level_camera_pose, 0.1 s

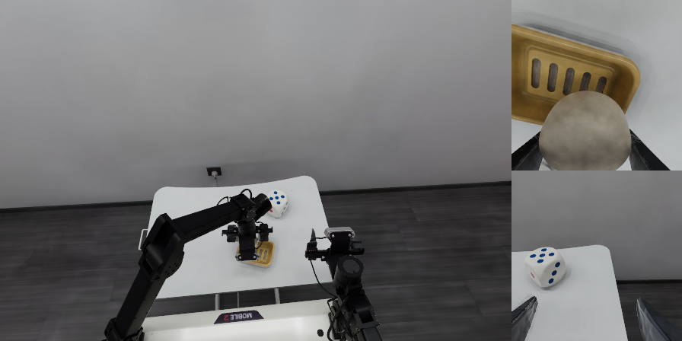R 211 767 349, -5 25 97, 100 2 4, 83. L -45 888 378, 1 100 1, -100 1 -2, 65. Camera 952, -2 79 62, 100 2 0
R553692337495525597600502504083 L489722345501600501400501498065

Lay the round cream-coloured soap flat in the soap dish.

L491721341499600499400499502024
